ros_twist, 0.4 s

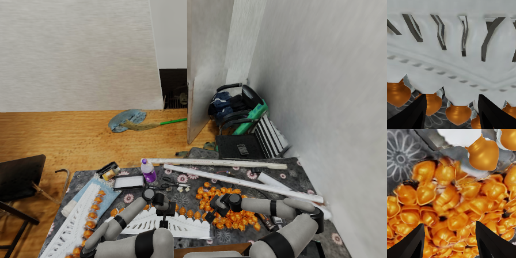R 313 -95 144, 0 -1 -100, 70 71 0, 48. L 317 196 115, -1 0 -100, 6 100 0, 48. Camera -60 74 1213, 69 -3 -73, -4 -100 1

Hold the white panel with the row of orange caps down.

right_twist: {linear: {x: 0.006, y: 0.043, z: -0.018}, angular: {x: 0.01, y: -0.02, z: 0.34}}
right_gripper: {position: 0.048}
left_twist: {linear: {x: 0.006, y: 0.008, z: -0.031}, angular: {x: -0.02, y: 0.00, z: -0.02}}
left_gripper: {position: 0.048}
